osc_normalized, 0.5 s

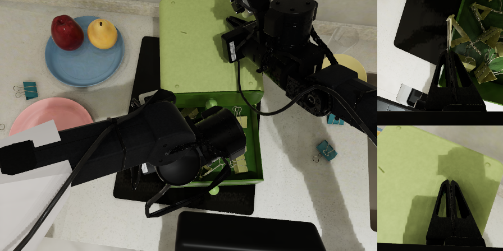R 529 -12 238, 74 45 -50, 52 -85 0, 0. L 288 96 183, 27 19 -94, 38 -92 -8, 2. Camera 170 40 760, 28 2 -96, 9 -100 0

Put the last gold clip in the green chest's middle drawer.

[0.000, 0.000, 0.000, 0.000, 0.000, 0.000, 1.00, -0.008, -0.108, -0.046, 0.021, -0.002, 0.073, 1.00]
